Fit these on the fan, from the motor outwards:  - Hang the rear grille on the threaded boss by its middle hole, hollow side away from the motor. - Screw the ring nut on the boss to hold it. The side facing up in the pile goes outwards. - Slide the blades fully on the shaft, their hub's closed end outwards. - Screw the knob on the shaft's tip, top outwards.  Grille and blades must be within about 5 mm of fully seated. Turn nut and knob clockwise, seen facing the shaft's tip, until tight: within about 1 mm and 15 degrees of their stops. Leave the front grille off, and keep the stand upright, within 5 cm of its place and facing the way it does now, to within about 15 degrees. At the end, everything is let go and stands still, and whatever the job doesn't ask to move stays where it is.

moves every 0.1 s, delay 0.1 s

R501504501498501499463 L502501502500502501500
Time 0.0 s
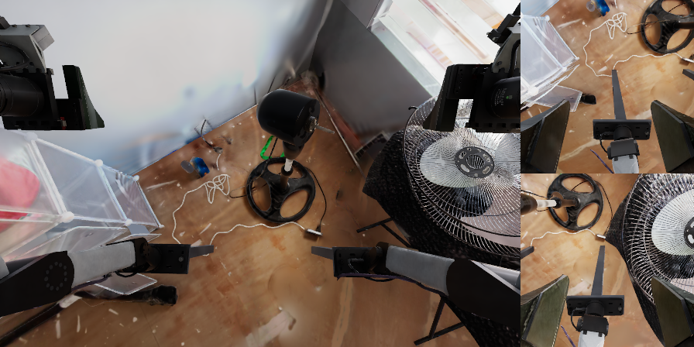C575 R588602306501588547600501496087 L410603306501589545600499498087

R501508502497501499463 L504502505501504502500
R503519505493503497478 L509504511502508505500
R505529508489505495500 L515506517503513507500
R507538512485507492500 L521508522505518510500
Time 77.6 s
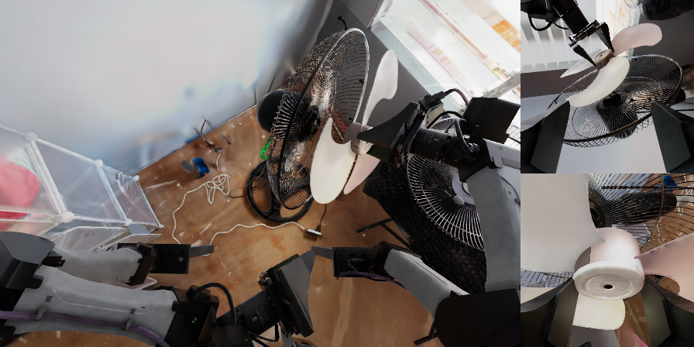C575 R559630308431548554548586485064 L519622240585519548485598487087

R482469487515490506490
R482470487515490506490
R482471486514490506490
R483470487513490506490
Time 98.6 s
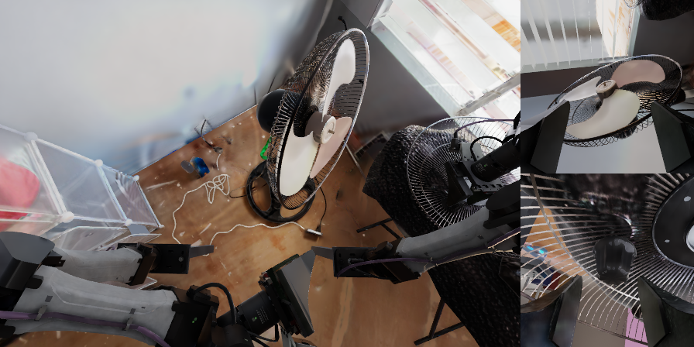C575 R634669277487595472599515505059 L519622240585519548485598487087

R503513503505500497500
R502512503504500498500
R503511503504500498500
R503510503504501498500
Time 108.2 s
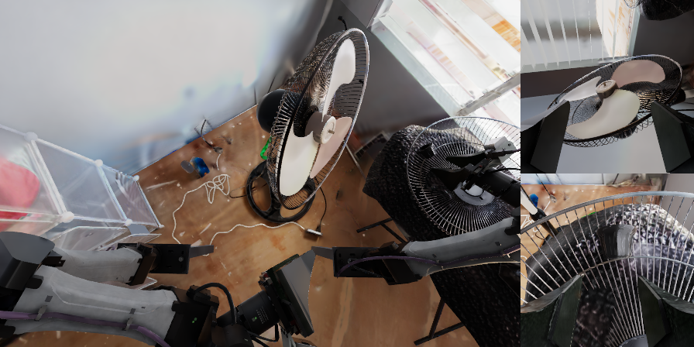C575 R629666306446541574582505557059 L519622240585519548485598487087

R495507516507493502500
R491506516506494501500
R489504514504496500500
R489505514504497500500
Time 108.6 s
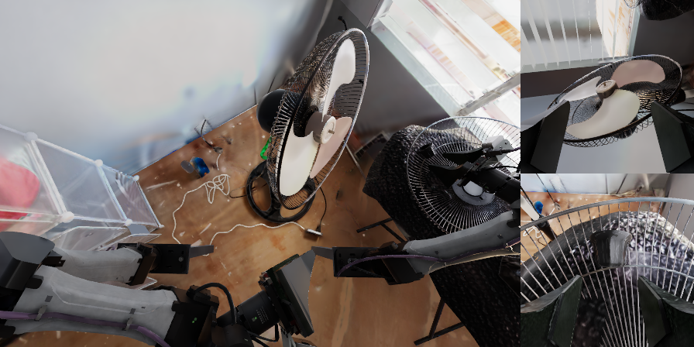C575 R628668309442536573579506561059 L519622240585519548485598487087

R492505511503497499500
R493507510503498499500
R494509509
R493511509
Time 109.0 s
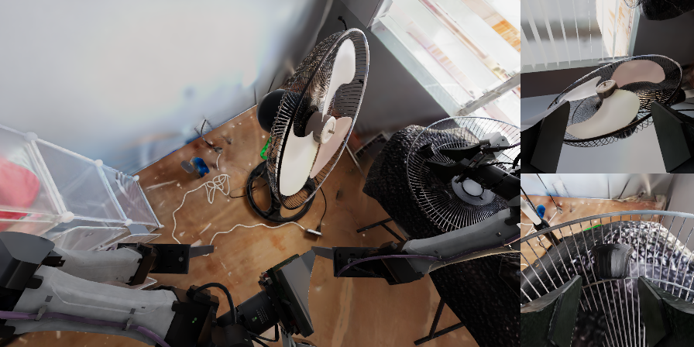C575 R627667311440534573578505562059 L519622240585519548485598487087

R493512509
R494511509
R495509509501499497500
R495508508502499497500
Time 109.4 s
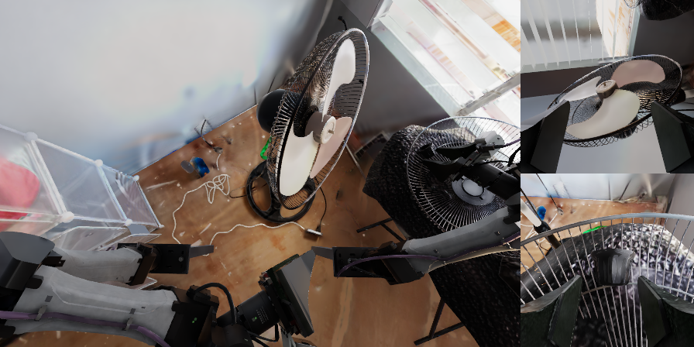C575 R625669313440534573578506562059 L519622240585519548485598487087

R496507507502499497500
R498504507502499496500
R499503506503499496500
R498502506503498496460
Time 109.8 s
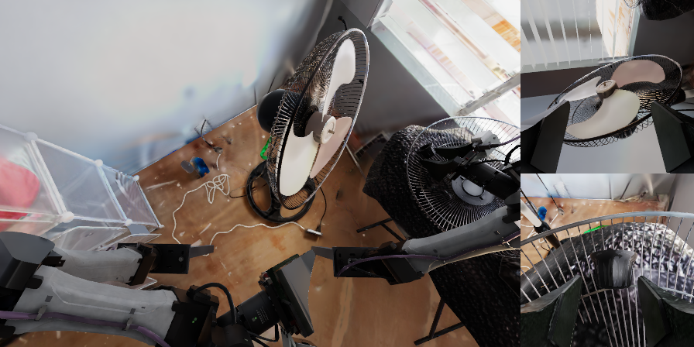C575 R624670313440534573579507561059 L519622240585519548485598487087

R498502505503498496460
R498501505503498496460
R498501504502498497466
R498500504502499497466
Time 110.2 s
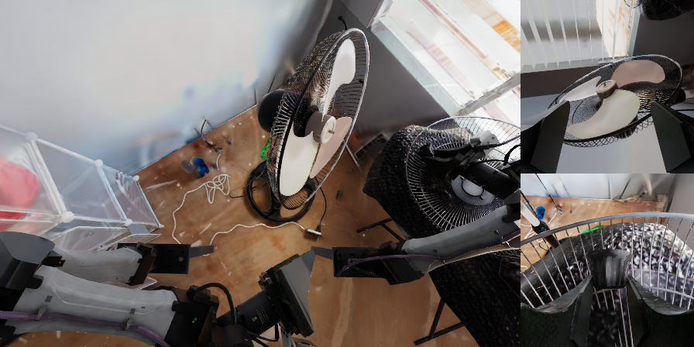C575 R624671314440534573578506562035 L519622240585519548485598487087

R498500503501499498466
R498499502
R500497501
R500497500
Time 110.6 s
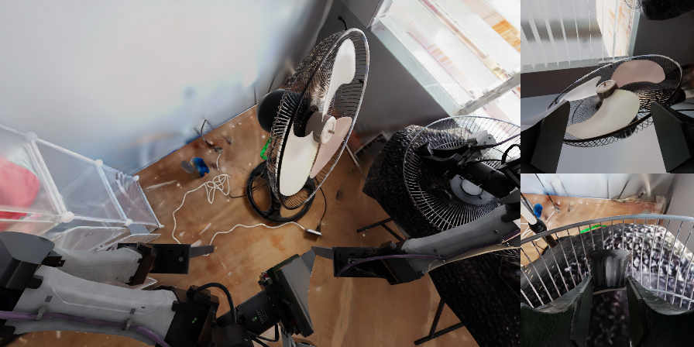C575 R624672314440534573578504562035 L519622240585519548485598487087

R500497500
R500497500
R500497500
hold
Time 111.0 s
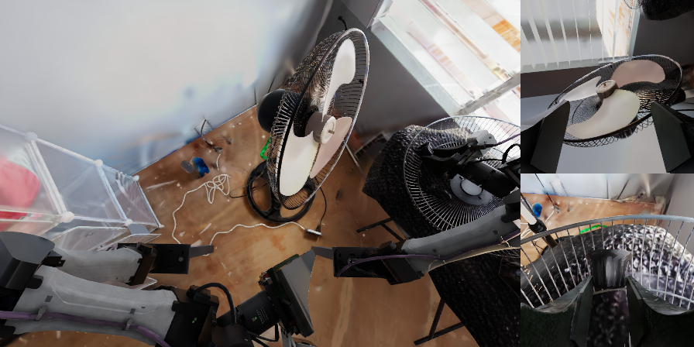C575 R624671315440534573578503563035 L519622240585519548485598487087

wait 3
R500498499
R501495499
R502490498
R503486497498500500490
R505483496494501498490
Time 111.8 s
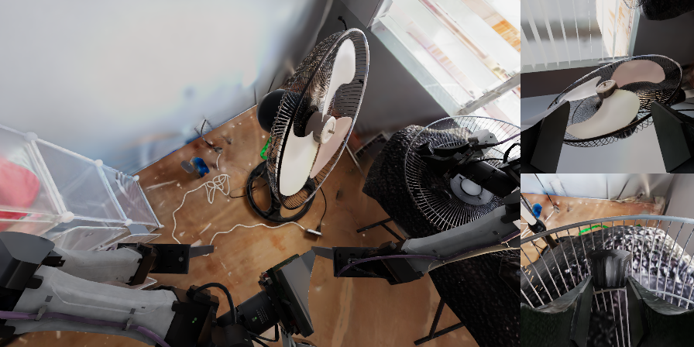C575 R624670315440534572578503563035 L519622240585519548485598487087

R507482496491502496490
R511487495485503493490
R515493495480505491490
R520500495476507489490
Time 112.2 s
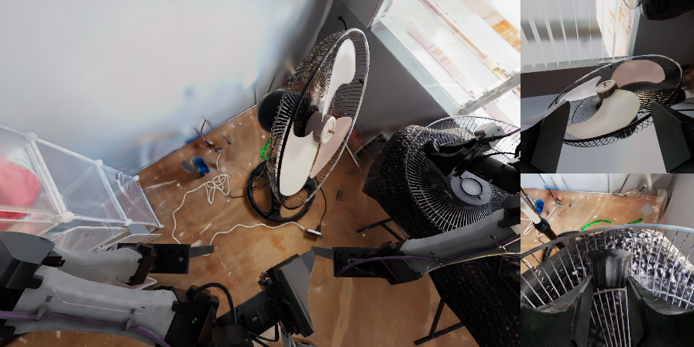C575 R624664314442543569579508561035 L519622240585519548485598487087

R524504495475508487490
R528504496475509485490
R530504495475510484490
R531503495475510483490
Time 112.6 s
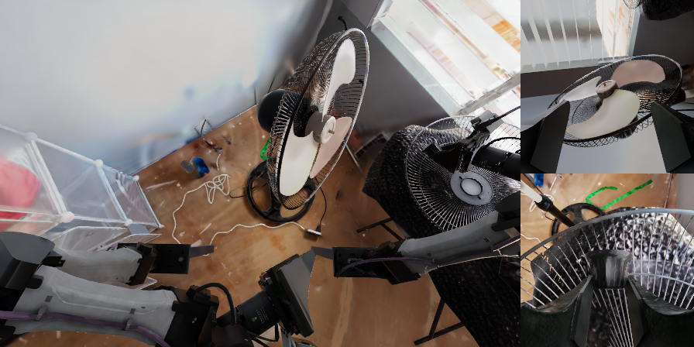C575 R626665314450564558582516554035 L519622240585519548485598487087

R532501495475510483490
R532500494474510483490
R530500492474510484490
R527503488472511486490
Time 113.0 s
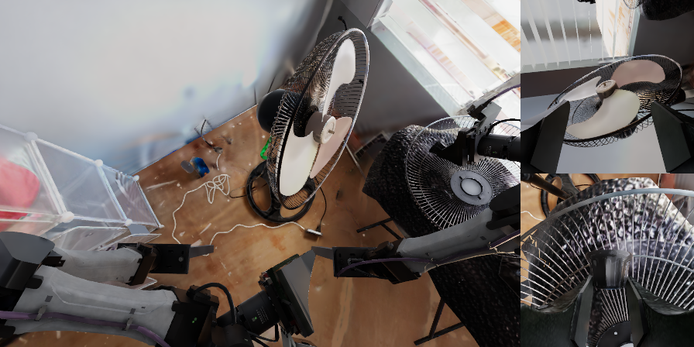C575 R631664315462580547587514547035 L519622240585519548485598487087

R524507485470511487490
R524511483469511488490
R523516481468511489490
R522517479467511489490
